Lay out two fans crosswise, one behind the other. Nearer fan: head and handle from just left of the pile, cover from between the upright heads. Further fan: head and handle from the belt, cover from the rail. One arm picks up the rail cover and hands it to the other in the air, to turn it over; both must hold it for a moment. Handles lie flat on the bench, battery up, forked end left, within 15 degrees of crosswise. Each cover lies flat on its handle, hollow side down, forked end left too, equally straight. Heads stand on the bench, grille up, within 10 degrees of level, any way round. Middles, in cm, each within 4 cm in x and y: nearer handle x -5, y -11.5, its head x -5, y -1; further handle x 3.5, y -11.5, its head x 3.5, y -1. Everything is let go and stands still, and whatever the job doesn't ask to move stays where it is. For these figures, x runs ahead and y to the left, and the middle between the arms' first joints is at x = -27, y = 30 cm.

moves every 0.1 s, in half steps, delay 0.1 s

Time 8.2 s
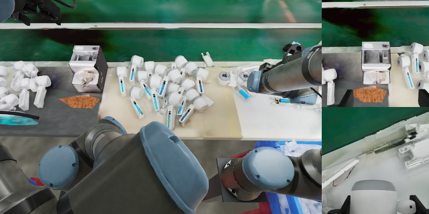C560 R631672394509587549591513460077 L414587373503588547600498498088

R420468404479530564490
R418480404477530562490
R420492406473530560490
R421496408471530558490
R421502410468530557490
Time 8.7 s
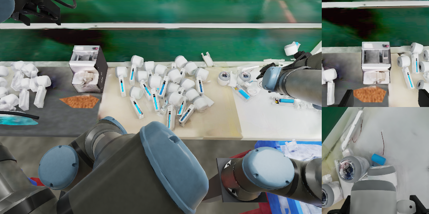C560 R615666375478591536568541439077 L414587373503588547600498498088

R419506410466530555490
R419512414462528553490
R421514414460528553490
R421518418456526554490
R421522418454524552490
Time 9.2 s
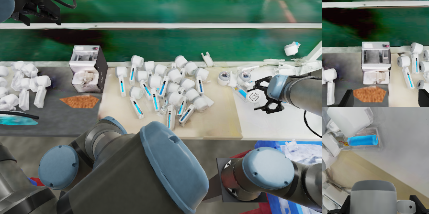C560 R596667355446581520531542415077 L414587373503588547600498498088

R419528420452522550490
R419532418450520548490
R428538425453516544490
R437540435457514538490
R459540459472508524490
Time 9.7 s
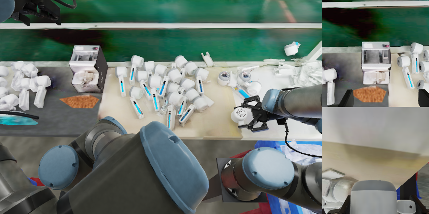C560 R576674335418557504502510401077 L414587373503588547600498498088

R476536478483504513490
R494530494
R498526496
R500516500
R500508498
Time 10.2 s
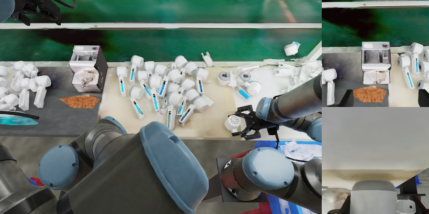C560 R572681331413550501499500400077 L414587373503588547600498498088

R500502498500500500514
R502500498500500500510
R502500500500500500510
R502500500500500500507
hold
